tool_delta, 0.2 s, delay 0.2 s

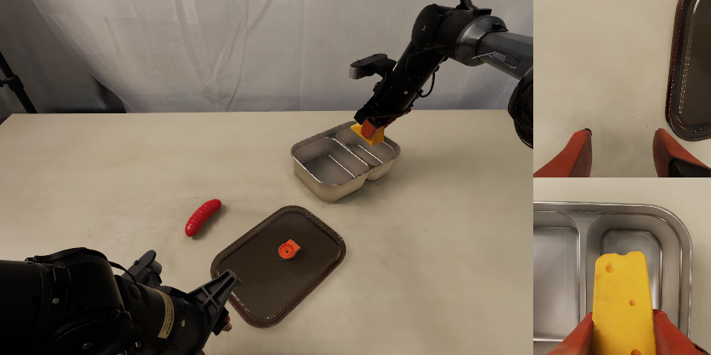R 217 368 515, -16 96 23, 83 1 55, 33. L -82 427 133, 26 95 20, 70 -33 64, 39. Camera 476, -1 71 71, 100 1 0

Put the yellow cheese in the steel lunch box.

R502506497498500503489 L500500500500500500499
